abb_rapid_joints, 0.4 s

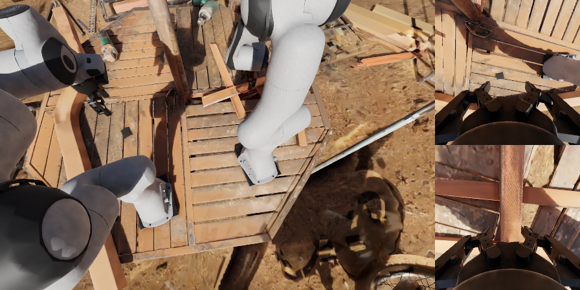R joints 1 12 -17 -149 11 161 16, 415 -406 53, 1 0 -100, -100 -5 -1, 77. L joints 0 -40 -1 -155 0 113 45, 324 269 307, -3 0 -100, -100 0 3, 85. Camera -181 1 864, 33 -12 -94, -35 -94 0
T_ROB_R: MoveAbsJ [0.9,12.2,-16.7,-149.2,11.4,160.9,15.8], vmax, fine, tool0;
T_ROB_R: g_MoveTo 77.0;
T_ROB_L: MoveAbsJ [0.5,-40.0,-0.7,-154.9,-0.3,113.3,44.7], vmax, fine, tool0;
T_ROB_L: g_MoveTo 85.0;

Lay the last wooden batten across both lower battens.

T_ROB_R: MoveAbsJ [-4.2,-3.1,-27.6,-150.6,-1.9,147.5,-9.3], vmax, fine, tool0;
T_ROB_R: g_MoveTo 67.8;
